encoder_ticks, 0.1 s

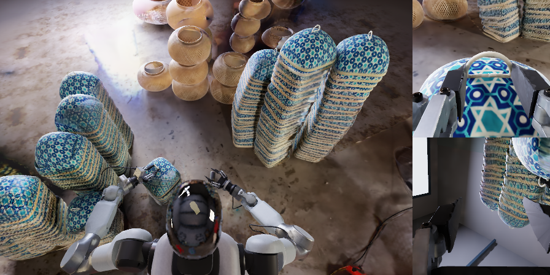R joints -41 51 -28 76 -147 -34 16, 501 -19 318, 57 82 -1, -82 56 -14, 59. L joints 67 -39 -21 -82 -43 -8 39, 513 306 339, 72 -63 -29, -65 -76 2, 41. Camera -92 -34 1604, 55 3 -83, 5 -100 0
1586,2629,1735,2909,371,1664,2233,59,2807,1609,1807,1121,1561,1961,2497,41

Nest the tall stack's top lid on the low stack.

1586,2629,1735,2909,371,1664,2233,60,2804,1607,1810,1123,1563,1961,2497,0
